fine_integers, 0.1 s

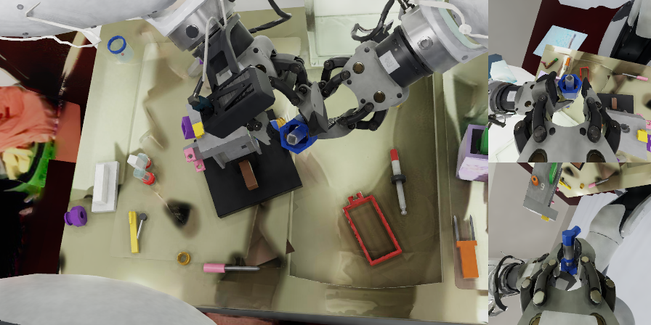R 360 -123 257, -37 79 -49, -69 -59 -42, 20. L 323 -116 303, -52 -59 -62, -40 81 -43, 43. Camera 105 -205 847, 31 25 -92, 11 -97 -23
36005,-12323,25736,-21054,6850,8934,1952,32340,-11629,30269,3162,-23296,7410,4253

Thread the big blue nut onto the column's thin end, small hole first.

36003,-12330,25728,-21062,6844,8930,0,32398,-11677,30075,3156,-23301,7394,0
